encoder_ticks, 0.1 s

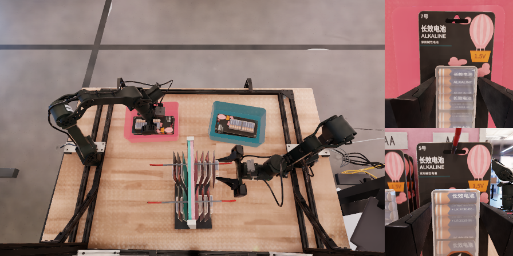R joints 25 94 20 86 24 -5, -97 -84 225, 0 98 20, 100 0 0, 56. L joints 37 99 58 -41 7 34, 174 190 43, -1 -21 -98, -100 -3 1, 50. Camera -312 -7 1026, 42 2 -91, 1 -100 -1
2338,3112,2276,3021,2324,1991,56,2468,3175,2711,1585,2128,2435,50

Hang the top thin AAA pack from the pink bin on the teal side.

2335,3124,2280,3035,2322,1989,15,2468,3167,2716,1575,2128,2434,9
